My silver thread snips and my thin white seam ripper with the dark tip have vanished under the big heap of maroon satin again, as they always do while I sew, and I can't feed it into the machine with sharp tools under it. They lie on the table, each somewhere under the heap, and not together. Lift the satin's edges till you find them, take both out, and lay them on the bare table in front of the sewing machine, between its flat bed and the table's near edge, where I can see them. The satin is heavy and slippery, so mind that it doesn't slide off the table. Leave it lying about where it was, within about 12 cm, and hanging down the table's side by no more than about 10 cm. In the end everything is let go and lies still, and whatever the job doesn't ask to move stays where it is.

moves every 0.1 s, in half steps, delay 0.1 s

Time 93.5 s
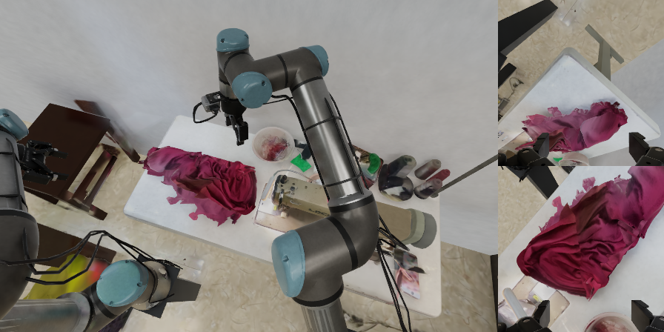C563 R489678367497599483460515590088 L360684343563577514460516590088

done
